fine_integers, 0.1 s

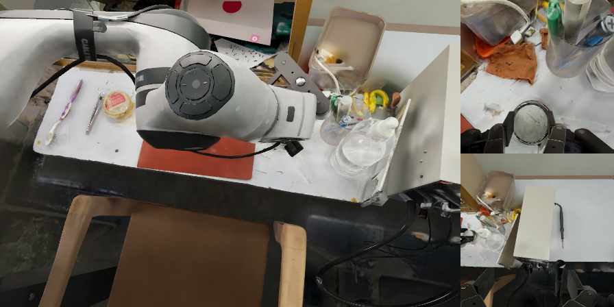R 343 -529 380, 47 0 -88, -2 -100 -2, 89. L 493 -237 51, 28 -31 -91, -74 -68 0, 43. Camera 269 -209 594, 27 15 -95, 17 -98 -10
34280,-52945,38041,-30377,380,-7601,8887,49277,-23688,5103,26627,-11706,5782,4343

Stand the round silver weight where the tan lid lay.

34280,-52944,38041,-30377,378,-7601,8892,49482,-24098,4638,26638,-11700,5784,363
